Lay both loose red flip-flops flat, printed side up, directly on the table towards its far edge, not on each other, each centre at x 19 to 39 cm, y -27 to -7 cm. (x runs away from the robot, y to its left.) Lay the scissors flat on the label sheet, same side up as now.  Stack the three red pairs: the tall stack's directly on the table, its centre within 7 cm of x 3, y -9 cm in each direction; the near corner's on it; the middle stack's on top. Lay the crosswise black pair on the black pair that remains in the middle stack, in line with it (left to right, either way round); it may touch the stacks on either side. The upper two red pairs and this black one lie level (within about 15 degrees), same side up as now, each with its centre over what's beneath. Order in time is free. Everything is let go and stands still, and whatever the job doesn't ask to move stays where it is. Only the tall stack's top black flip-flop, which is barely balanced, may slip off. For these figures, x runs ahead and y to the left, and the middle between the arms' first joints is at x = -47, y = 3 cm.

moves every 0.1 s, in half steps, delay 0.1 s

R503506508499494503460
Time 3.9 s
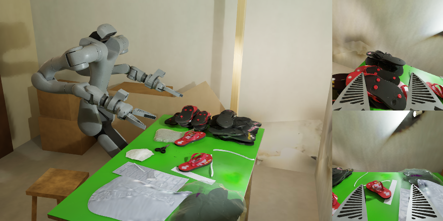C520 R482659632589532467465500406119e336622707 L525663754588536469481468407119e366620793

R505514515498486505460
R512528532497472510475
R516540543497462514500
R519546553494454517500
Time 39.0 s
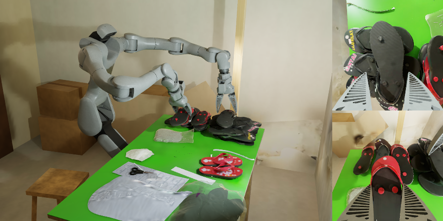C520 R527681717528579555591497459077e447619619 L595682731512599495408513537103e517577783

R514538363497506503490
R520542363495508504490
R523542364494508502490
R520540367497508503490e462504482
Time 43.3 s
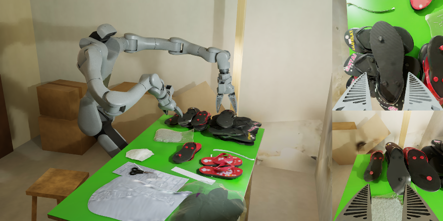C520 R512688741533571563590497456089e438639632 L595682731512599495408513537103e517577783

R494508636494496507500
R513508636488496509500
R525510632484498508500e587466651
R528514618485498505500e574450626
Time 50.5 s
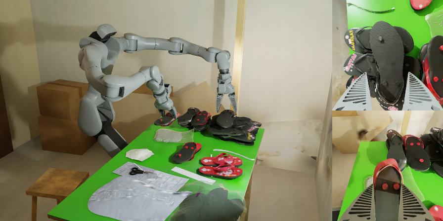C520 R509686710526580553591497459067e435615609 L595682731512599495408513537103e517577783

R563508370
R562510373501502497490
R563510375501502496490
R563510375502502495490e479504495
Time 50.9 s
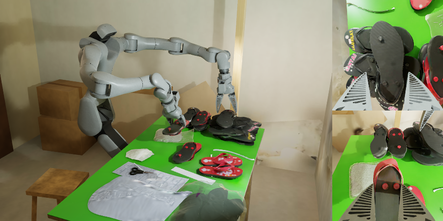C520 R521688684528579554591496458067e426612603 L595682731512599495408513537103e517577783

R555514384e490512502
R545524396
R532536431502500499490
R524548461
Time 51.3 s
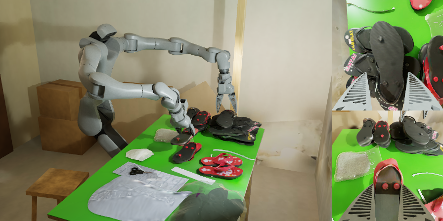C520 R530691665530578554591495458067e425613603 L595682731512599495408513537103e517577783

R506552487
R500542500
R499528504
R501518504
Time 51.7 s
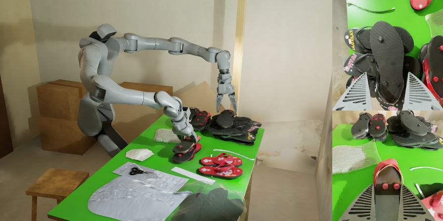C520 R532700661530578555591495458067e426616605 L595682731512599495408513537103e517577783

R501510502
R501506502
R501504502
hold
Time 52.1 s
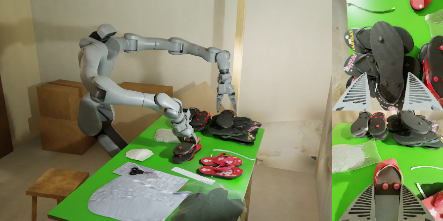C520 R532701661530578555591495458067e426617605 L595682731512599495408513537103e517577783

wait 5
R500500500499500498523
R500500500499500498523
R498500501500500500521
hold
